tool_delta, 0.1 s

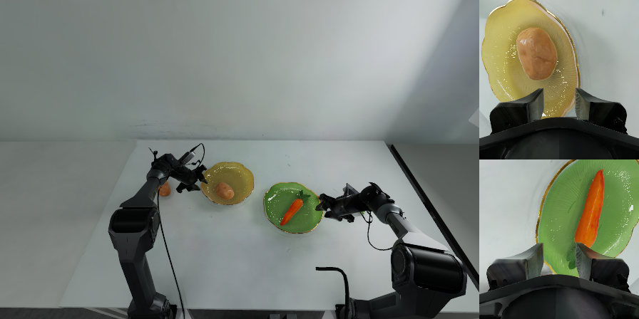R 311 756 415, -36 88 30, -78 -47 41, 37. L -169 749 540, 42 88 25, -74 48 -46, 36. Camera 851, -1 74 67, 100 1 0

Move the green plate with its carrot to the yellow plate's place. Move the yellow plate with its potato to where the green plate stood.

R498485498497506499499 L495515501502504506499
